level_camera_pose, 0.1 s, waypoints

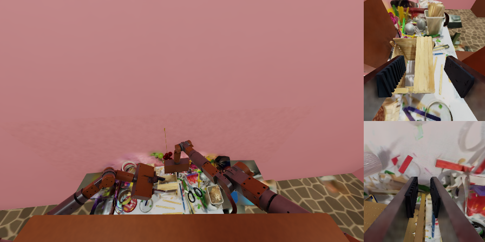R -37 857 404, -6 100 -5, 98 7 16, 17. L -105 725 283, 76 65 7, 9 0 -100, 57. Base. Camera 879, 0 66 75, 100 -1 0
R491714351494600495598507516017 L474681321576565507509500400057 B500500500

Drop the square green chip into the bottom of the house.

R491715351494600495598507516018 L474681321576565506508500400056
